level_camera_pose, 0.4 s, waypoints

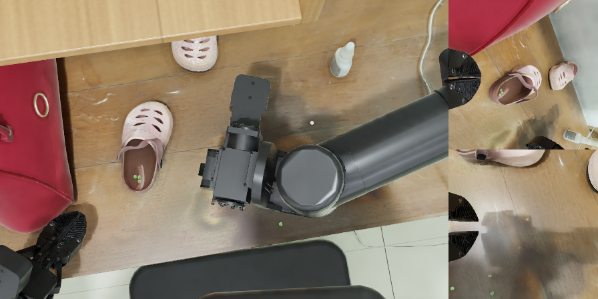R 3 1012 116, -6 100 5, 98 7 -20, 12. L -225 981 48, 39 62 69, 87 0 -49, 0. Camera 1069, 0 99 16, 100 0 0
R501753279494600505598507480012 L444745262539562569587500451000

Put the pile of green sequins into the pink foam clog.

R520757276501600505598500480018
